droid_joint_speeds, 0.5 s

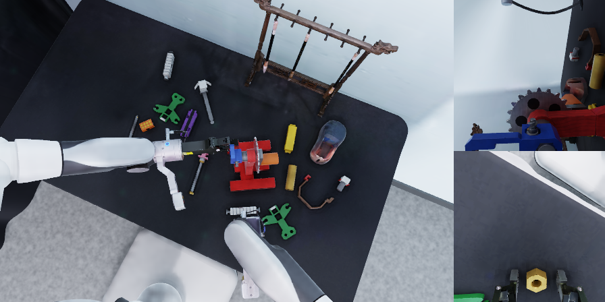R joints 76 42 -106 -101 -47 -51 52, 335 -142 16, -1 0 -100, -55 84 1, 45. L joints -64 36 106 -76 21 -5 34, 531 -1 166, 57 -82 -1, 1 1 -100, 23. Camera 321 -96 1029, 21 11 -97, 48 -88 0

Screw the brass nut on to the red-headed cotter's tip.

[0.01, -0.01, 0.00, 0.02, 0.02, -0.01, 0.01, 1.00, 0.00, 0.00, 0.00, 0.00, 0.00, 0.00, 0.00, 1.00]
